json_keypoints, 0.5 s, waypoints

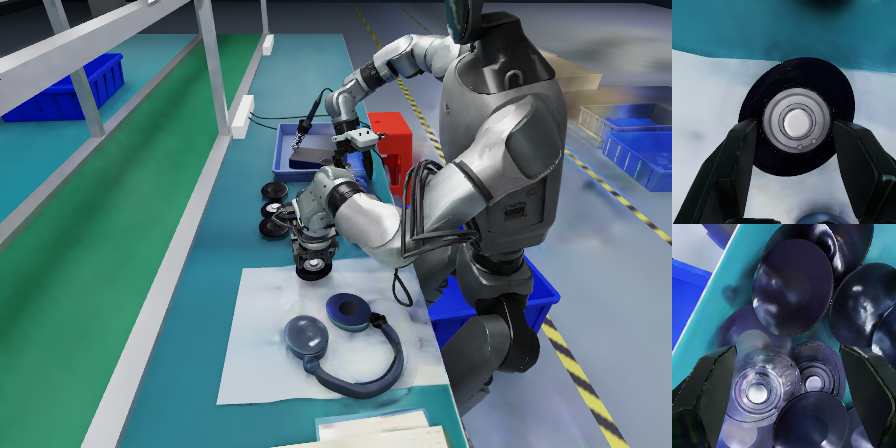R 164 -257 84, -24 39 -89, 87 50 -2, 60. L 257 -17 39, 5 -34 -94, -97 -24 4, 44. Camera 227 576 555, -2 -81 -58, -100 1 1
{"right": {"points": [192.5, -303.5, 190.4, 128.9, -276.3, 84.6, 198.1, -236.7, 83.2]}, "left": {"points": [250.8, 23.7, 152.1, 225.6, -24.6, 40.5, 287.6, -9.1, 38.1]}}

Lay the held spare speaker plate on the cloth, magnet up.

{"right": {"points": [190.5, -315.1, 194.3, 134.0, -303.5, 81.8, 201.8, -262.3, 80.0]}, "left": {"points": [255.1, 25.9, 141.7, 253.7, -15.8, 28.7, 273.1, -11.0, 28.5]}}
